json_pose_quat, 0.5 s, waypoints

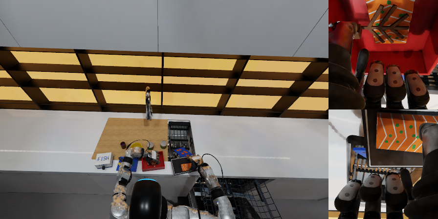R 283 -234 101, -2 29 -96, -99 -13 -2, 50, tips -10 -64 143, -9 -129 145, 3 -82 91, 19 -84 92, 32 -91 85. L 306 7 46, -29 -4 -96, 22 -98 -2, 31, tips -3 80 139, -3 125 140, 6 89 85, 19 95 84, 32 100 78. Camera -66 -42 963, 71 -1 -71, 1 -100 3
{"right": {"position": [0.283, -0.234, 0.101], "rotation": [0.103, -0.745, 0.651, 0.105], "gripper": 0.050, "thumb": [-0.010, -0.064, 0.143], "index": [-0.009, -0.129, 0.145], "middle": [0.003, -0.082, 0.091], "ring": [0.019, -0.084, 0.092], "little": [0.032, -0.091, 0.085]}, "left": {"position": [0.306, 0.007, 0.046], "rotation": [0.005, 0.983, 0.109, -0.147], "gripper": 0.031, "thumb": [-0.003, 0.080, 0.139], "index": [-0.003, 0.125, 0.140], "middle": [0.006, 0.089, 0.085], "ring": [0.019, 0.095, 0.084], "little": [0.032, 0.100, 0.078]}}

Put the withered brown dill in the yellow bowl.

{"right": {"position": [0.284, -0.236, 0.103], "rotation": [0.104, -0.744, 0.653, 0.101], "gripper": 0.054, "index": [-0.009, -0.128, 0.145]}, "left": {"position": [0.302, 0.014, 0.033], "rotation": [0.067, 0.975, 0.132, -0.164], "gripper": 0.028, "index": [-0.003, 0.126, 0.140]}}
